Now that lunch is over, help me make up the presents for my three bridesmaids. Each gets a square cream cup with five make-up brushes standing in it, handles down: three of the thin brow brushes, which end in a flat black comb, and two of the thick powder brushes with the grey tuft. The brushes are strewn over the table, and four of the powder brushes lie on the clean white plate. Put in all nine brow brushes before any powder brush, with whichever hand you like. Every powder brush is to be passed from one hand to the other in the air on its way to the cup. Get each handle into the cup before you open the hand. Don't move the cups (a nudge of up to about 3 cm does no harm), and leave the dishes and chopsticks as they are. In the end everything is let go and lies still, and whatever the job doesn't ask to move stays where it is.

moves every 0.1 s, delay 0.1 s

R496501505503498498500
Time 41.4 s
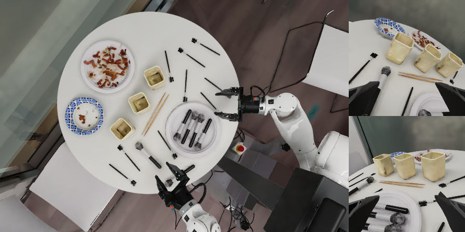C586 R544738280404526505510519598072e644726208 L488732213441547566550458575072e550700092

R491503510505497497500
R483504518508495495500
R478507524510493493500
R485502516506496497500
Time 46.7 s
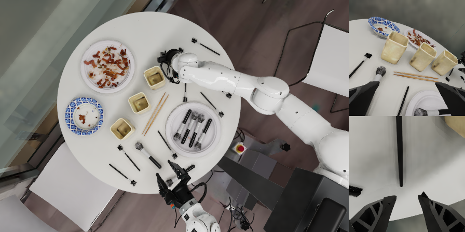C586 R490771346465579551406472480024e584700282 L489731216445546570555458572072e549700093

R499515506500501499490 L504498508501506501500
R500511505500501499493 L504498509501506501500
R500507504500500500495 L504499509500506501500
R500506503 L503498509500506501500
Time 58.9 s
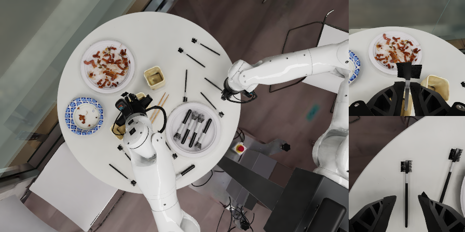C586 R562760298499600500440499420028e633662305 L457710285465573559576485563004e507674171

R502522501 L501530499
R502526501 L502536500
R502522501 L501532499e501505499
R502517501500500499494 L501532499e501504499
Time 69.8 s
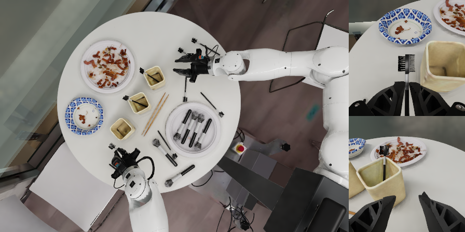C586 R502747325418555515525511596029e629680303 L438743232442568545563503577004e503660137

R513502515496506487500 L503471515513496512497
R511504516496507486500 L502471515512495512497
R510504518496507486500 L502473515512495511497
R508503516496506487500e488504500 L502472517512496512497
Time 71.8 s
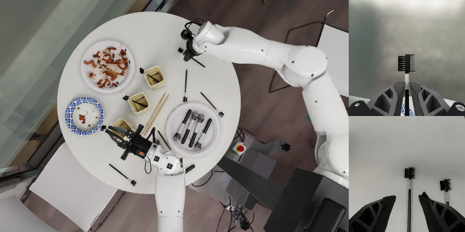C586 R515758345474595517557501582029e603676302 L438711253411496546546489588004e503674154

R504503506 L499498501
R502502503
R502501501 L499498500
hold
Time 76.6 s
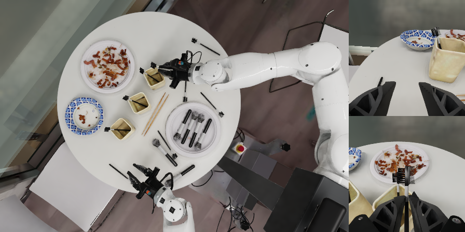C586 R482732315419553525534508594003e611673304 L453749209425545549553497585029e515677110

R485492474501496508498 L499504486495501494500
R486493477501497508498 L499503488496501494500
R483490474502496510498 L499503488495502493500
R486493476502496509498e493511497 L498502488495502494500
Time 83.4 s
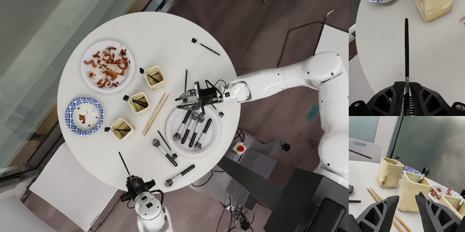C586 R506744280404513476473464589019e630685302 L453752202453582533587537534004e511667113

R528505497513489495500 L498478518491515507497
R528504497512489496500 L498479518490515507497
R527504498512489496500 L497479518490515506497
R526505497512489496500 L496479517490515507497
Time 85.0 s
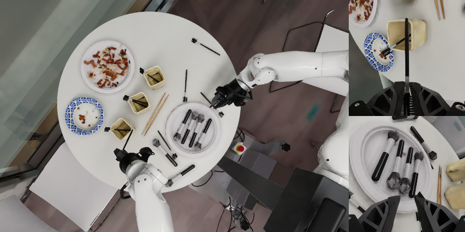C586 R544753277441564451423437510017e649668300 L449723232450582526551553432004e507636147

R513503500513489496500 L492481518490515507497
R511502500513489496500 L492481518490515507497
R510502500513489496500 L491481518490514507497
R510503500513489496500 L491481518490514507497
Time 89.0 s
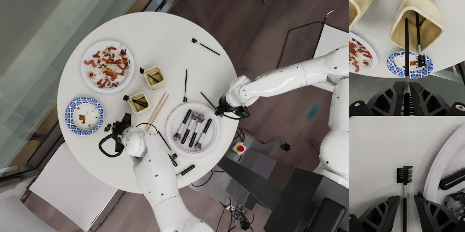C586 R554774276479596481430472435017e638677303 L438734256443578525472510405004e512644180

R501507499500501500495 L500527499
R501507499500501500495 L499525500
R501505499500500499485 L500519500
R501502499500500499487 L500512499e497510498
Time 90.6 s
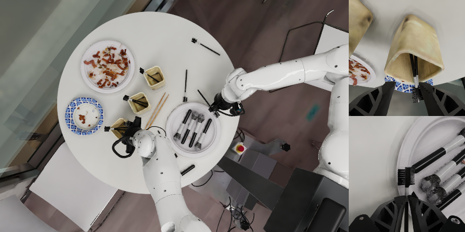C586 R544761275475592470420463452001e635676303 L447744253443578525471509405029e510646178

R471477506488514502499e493507500 L518498497499503498500
R471478505488514502499e492508500 L517499496499503499500
R471479504487514502499 L517500496498505499500
R471479504487513502499 L517501496497507498500
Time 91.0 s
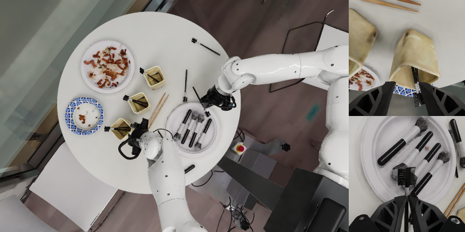C586 R532752275466584459414454477001e631678303 L454744251446580526466508406029e510642176

R471479505488514502499 L516501496497507497500
R471480505488514501499 L515501496497507497500
R470480504487513502499 L514502496497507497496
R470480504487514502499 L514502496497507498500
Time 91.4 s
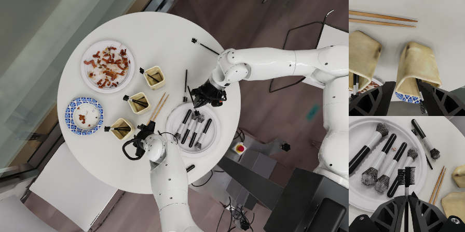C586 R521744276456575451413451504001e627679304 L461745250453584528456506410028e511639174

R470481505487514502499 L514503497497507498500
R470481504487513502499 L514503497497507497500
R470481504487514501499 L513503497497507497500
R470481503487514501499 L512503497497507498500
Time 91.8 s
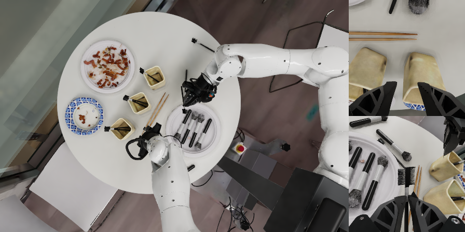C586 R508736277444564447417454531001e623682303 L466746249459586529447503415026e511637173

R470481503487514502499e491513496 L512504497497507498494
R470482504487514502499e491514496 L512504497497507497494
R470482504487513502499 L511504497497507497495
R470481504487513502499 L510504498497507498500
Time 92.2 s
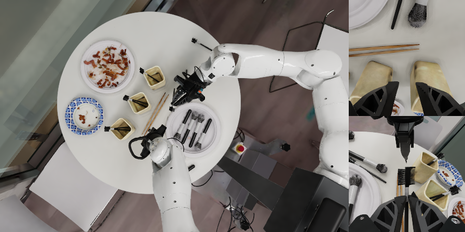C586 R496729278433553448427461555001e619686302 L471748248466589529439502421020e511636173

R470482503487514502499 L510504498497507498500
R471483503487514501499 L510504498497507497500
R471483503487513501499 L509505498497507497500
R470482504487513502499 L508505499497507498500
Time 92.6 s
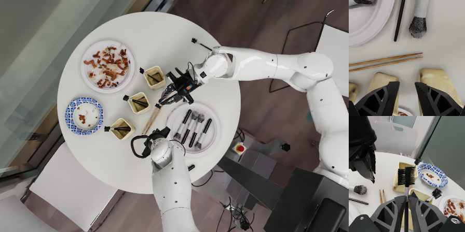C586 R483721279422542454441473576001e614689300 L476750247472592528431501428019e511636173

R470482504487514502499 L507504499497507498500
R471482503487514502499 L508505499497507498500
R471482502487513502500e485517489 L506505499497506498500
R472483503487513501500e483518487 L507506499497506498500
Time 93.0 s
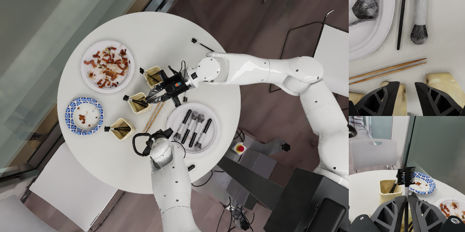C586 R471714280413533464458487590001e609693297 L479752247478594526424500435019e512636174

R483488503491508501500 L503503500498503499500
R486489503492507502500 L503504500498503499500e498505499
R483490504491510501500 L504504500499503498500e497505498
R485491500492508501500 L504503500499502498500
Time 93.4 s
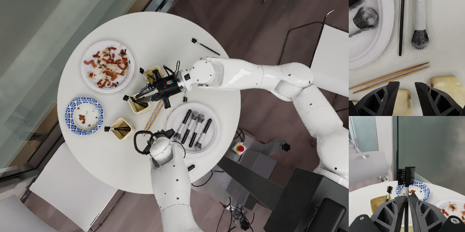C586 R463710281408527472471500596001e604698294 L481753247481595525420500440019e511637175

R488491501493507501500 L504505500499503499500
R489492502493507501500 L505507500499503499500
R491493500494506501500 L505508499
R495496500496503501500 L503505500
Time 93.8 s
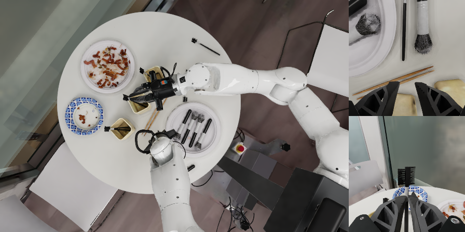C586 R459707282405524479481509598001e601701291 L482755247484596524418500442019e511638175

R497496500498502501500 L503505500500501500500
R497497501498502500500 L503506500
R497497500497502500500 L504507499499502499500
R497497500498502501500 L504507499
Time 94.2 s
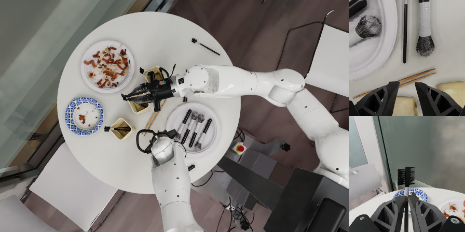C586 R457706281405523481483512598001e600702290 L484757247485596523417500444019e511639176

R497498501498502500500 L503506500
R498498500 L503504500
R499497501 L501502500
R500498501
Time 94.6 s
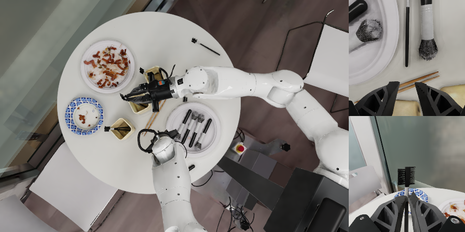C586 R457706281404523482485514598001e599702289 L484759247485596523417500444019e511640176

R500498501
R500498501
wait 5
R499509500 L500503500
R499518500 L500505500
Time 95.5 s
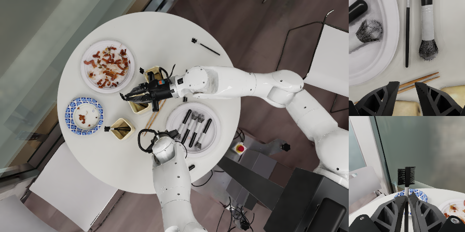C586 R456706282404522482485514598001e599703289 L484759247485596523417500444019e511641177

R500532499 L499508501
R501538499500501500500 L499509502
R501533499 L499507501500501500500
R501533499 L499507500
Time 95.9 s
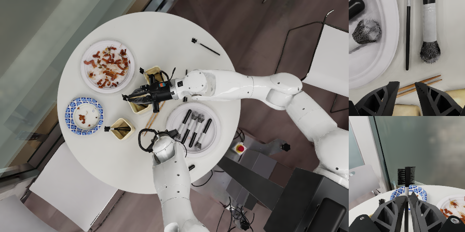C586 R457718281404522483486514598001e600706287 L484763247485596523417500445019e511643178

R500535500 L498508500
R501536500 L499507501
R501535500e497511488 L499507501
R500536500e495512486 L499508501
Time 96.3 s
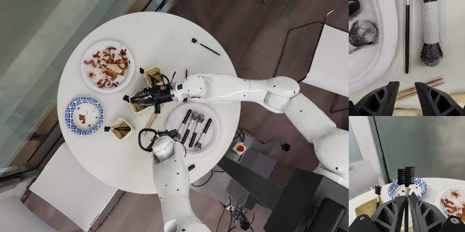C586 R456730281404521483485513598001e599709284 L484766247485596523417500445019e511646178

R501530501 L499508501
R501524502 L499508501
R500522501 L498509501
R501520499 L498515501
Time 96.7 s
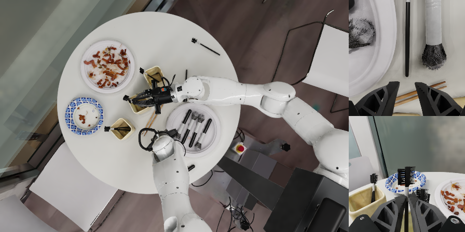C586 R456740282404521483486514598001e598712280 L483769247485596523417500445019e511649180

R501514500 L498519503
R500507499500499500530 L499517502
R500504499500499499530 L499512501
R500502500500500499520 L498508501
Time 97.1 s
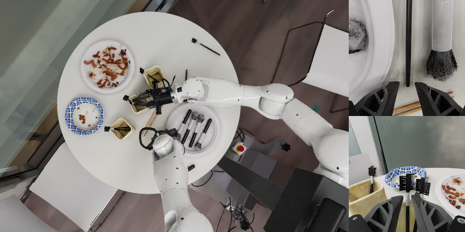C586 R456744282404522482485514598026e597712279 L483776248485596523417500445019e511654182

L499506501
R506499500 L499502501500500500481
R512498500 L500501500500500500481
R521496501 L500501499500500500494
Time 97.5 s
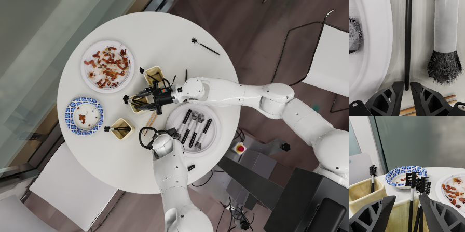C586 R459743282404522483485514598030e600712281 L483777249485596524417501445005e511655182

R527494499
R529493497501501502500
R529493495502501504500
R529493492502501506500 L500493500
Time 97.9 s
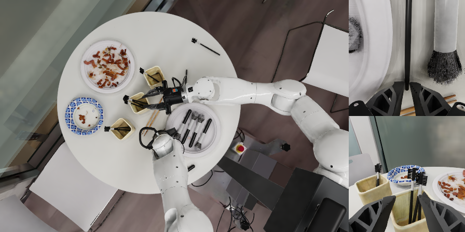C586 R470740281403520484486512598030e612714283 L483777249485596524417500445005e511655182

R528493493503502507500e532508495 L500486500
R527494491504503507505e530508492 L499480501501498497496
R526493491503503507505 L500478503502496495496
R525493490503503507505 L500477504503493492496
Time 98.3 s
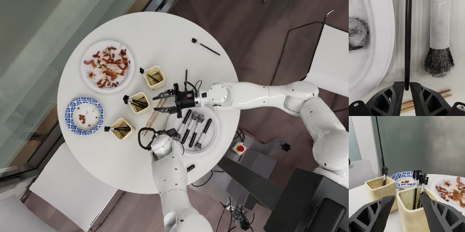C586 R481737278401510489489506599034e624716282 L483771248488596524418504442005e510651180

R524494490503503508500 L501477505504492490496
R523495489503503508505 L498476505504490488496
R522495490504503507500 L498476506505488486496
R520494489504502507505 L497476508506488487496
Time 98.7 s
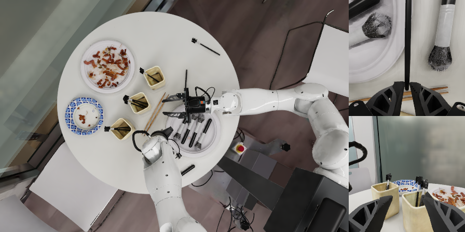C586 R491734275400498494494500600039e633716280 L484763249502596528430521432005e508649175

R519495489504503507500 L497476507505488487496
R518495489503503507500e515505488 L498476508505488486496
R518496488503502507500e514506487 L497476508505488486496
R517495491503503508500 L498478508505488486496
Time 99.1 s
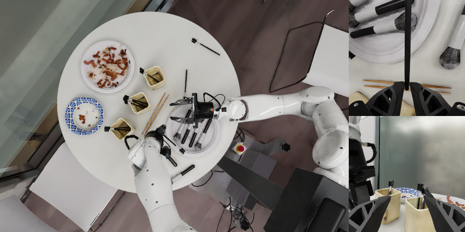C586 R498731270401487497498494600042e639717277 L484754251517592536449539423005e507649171

R516495490503504507500 L498479509505488487496
R514496490503503507500 L498479509504488487496
R514495489503503508500 L498479510504488486496
R513498491504503507500 L498479511505488486496e496510493
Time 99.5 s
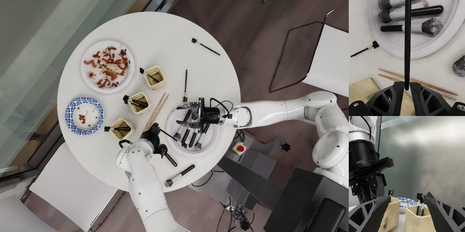C586 R504728267403475501504489599042e643719272 L484746255528585545473552419005e506651169

R512499491503503507500 L498480510505488486496e496510491
R511498492503503507500 L499480512505488486496
R510498491503503507500 L499480513505488486496
R509498492504503507500 L498482513505488486496
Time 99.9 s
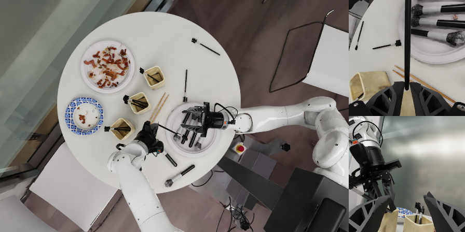C586 R509726263407464504510485598042e644722268 L484738259536575556500560420005e505654167

R509499493503503506500 L498484511505489487496
R505500498501502503500 L498490507503494492496e497510493
R505499497501502503500 L498492506502494493496e497511492
R506496495503502505500e501506486 L499490509504492491496
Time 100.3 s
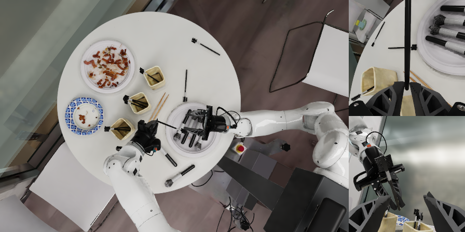C586 R512724260410457505514483597042e644724263 L484734262539567564518562424005e504657165

R504500495502501502500 L500492506503495494496
R503500498500501500500 L499496503501497497496
R503497496500501501500 L499496503
R503496495 L499497502501499498496
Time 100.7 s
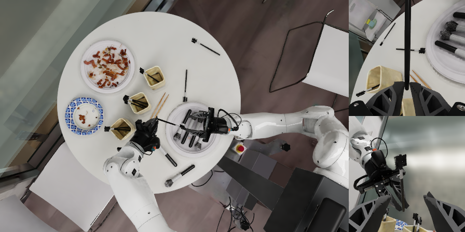C586 R513723258411454506516482597042e645725260 L484733264539563567526562426005e504660164

R502496495501500501500 L499496502502498498496e499507494
R502496496 L499496502e498507493
R502496496500501501500 L501496502501499498496
R502497497 L501496503
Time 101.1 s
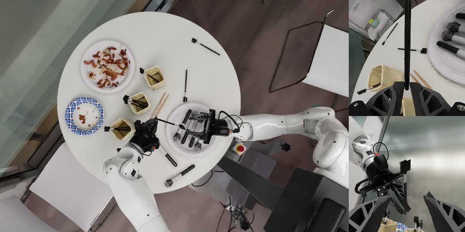C586 R514722257412453506517481597042e646725259 L484732264540561569529563428005e503661162

R501499498 L499497502
L499497502
L500498501
L500498501
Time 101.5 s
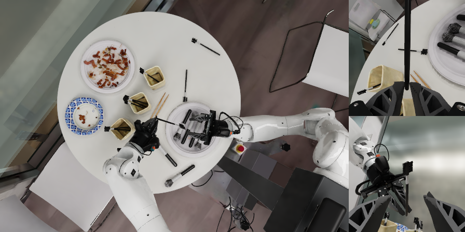C586 R515722256412453506517481597042e645726259 L484732264540561569530563428005e503662162

L500498501
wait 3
R493496501
R486492502
R478486503
R473484502
R476486502501499501500
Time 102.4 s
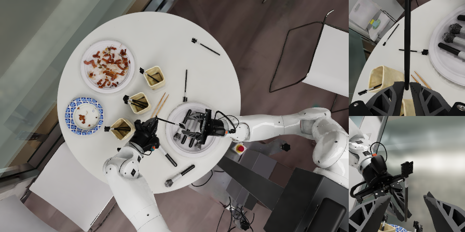C586 R506717257412453507518481597042e641727259 L484732264540561569530563428005e503662162

R480490501
R486495501500500500491 Le499506496
R492496500500500500491 Le499507495
R496500500500500500461
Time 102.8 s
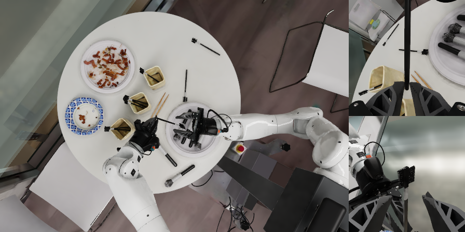C586 R501713258413452506518481597035e635728260 L484731265540560569530563428005e503662162

R498500500500500500465
R499501499500500500481
hold
hold
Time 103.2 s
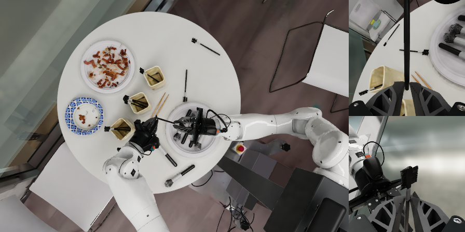C586 R500713258413452507518481597004e635728260 L484731265540560569530563428005e503663161

hold
L500500500500499500538
L500500500500499500538
L501500500501500499527
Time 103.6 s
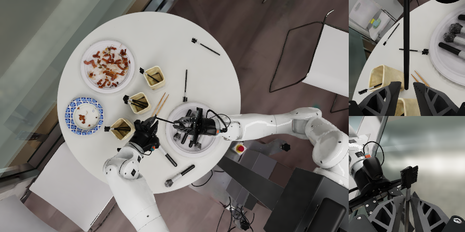C586 R500713258413452506518481596004e635728260 L484732264539561569530563428034e503663161

L501499501501500500507
hold
Le500504499
L495496495e499504496
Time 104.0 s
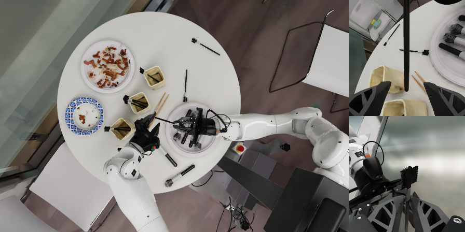C586 R500714258413452506518481597004e635728260 L484732264539560569530563428041e503663160

L493494492
L487489486
L483484481
R503496503499499496496 L491490489499497498500
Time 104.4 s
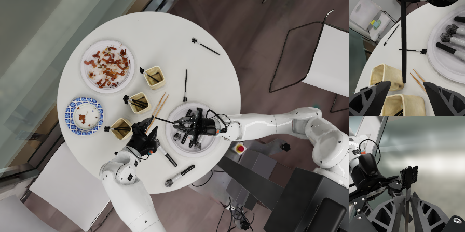C586 R500714258413452506518481597004e636727261 L480728259540560569530563428041e502663157

R506491506498498493496 L503499499499494497500
R501488518498498491496 L518509509498492494500
R494490529497498489496e508489518 L521515515497490493500e500509493
R489491533497498489496e503490517 L525517518497490492500e500512497
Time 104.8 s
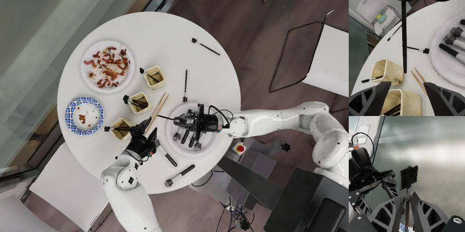C586 R499712265406466505512482598004e639724267 L483731261535560572544558431041e502663154

R488494532497498489496 L524516518498490492500
R487496531498498489496 L522515517498490492500
R486496530498498489496 L522515516497490492500
R486497528497498489496 L522515516497490492495
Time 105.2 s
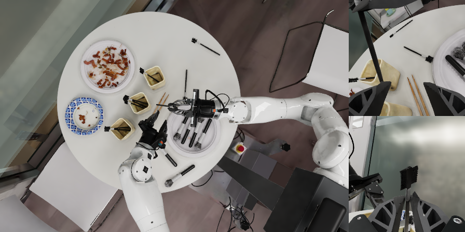C586 R493712277401484503505486599004e638719274 L491737269529559575562549438041e502667154

R487498527497498489496 L520514516497490492495
R488499527497498488496 L519514514497489492494
R488498527498498488496 L519512514498489492500
R488498525498499489496e485494511 L519512514498490492494
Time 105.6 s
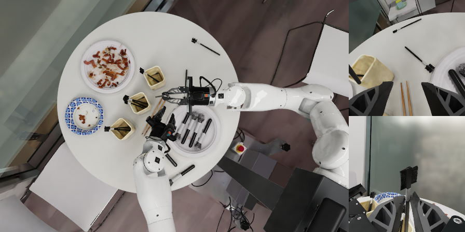C586 R488713287400503499499490599004e633715281 L497743275523559577577538448034e503670155

R488499524497499489496e483494510 L518512514497490492500
R489499523496498489496 L516511513497489493495
R490498523497498489496 L515510512498489493500
R490498521497498488496 L515510511498490492500
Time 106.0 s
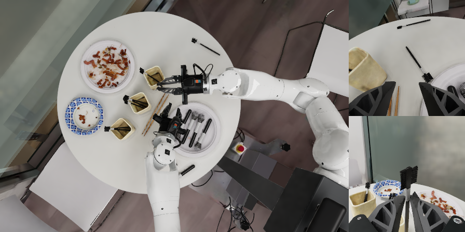C586 R483714296402520496495495600004e626711286 L503748280516560578588527461028e504674158

R490499519497498488496 L514510511497490492500
R491499519497498488496 L513509511497489492500
R492501517497498488496 L513508510498489492500e505517503
R492499516497498488496 L512508508498489492500e505518502
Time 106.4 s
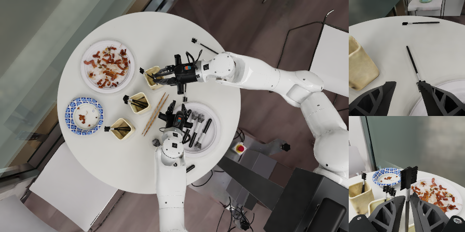C586 R480714303408538491491501600004e617705291 L507753284510562578596515476028e505679160

R493500515497498488496 L511507508498489492500
R493499514498498490496 L510506508498491493500
R494500513498499491496 L509506508498492494500
R494500512498500494496 L507506507499495496500
